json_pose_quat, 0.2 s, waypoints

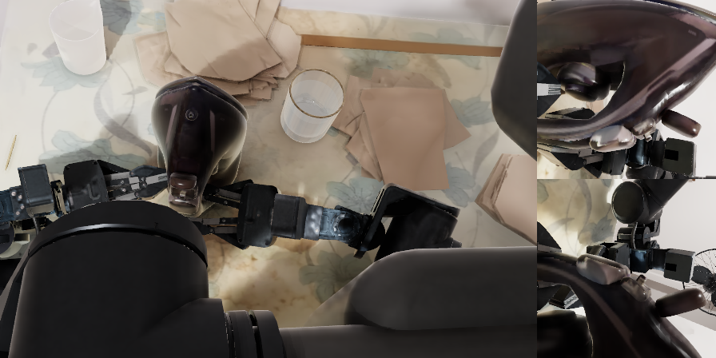R 247 177 84, 21 95 -24, 94 -13 32, 24. L 287 213 88, 25 -97 -2, -95 -24 -21, 0. Camera -4 201 782, 38 -18 -91, -7 -98 16
{"right": {"position": [0.247, 0.177, 0.084], "rotation": [0.299, -0.527, -0.587, -0.537], "gripper": 0.024}, "left": {"position": [0.287, 0.213, 0.088], "rotation": [0.369, 0.515, -0.495, 0.594], "gripper": 0.000}}

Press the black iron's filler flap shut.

{"right": {"gripper": 0.019}, "left": {"position": [0.287, 0.233, 0.100], "rotation": [0.368, 0.517, -0.495, 0.594]}}
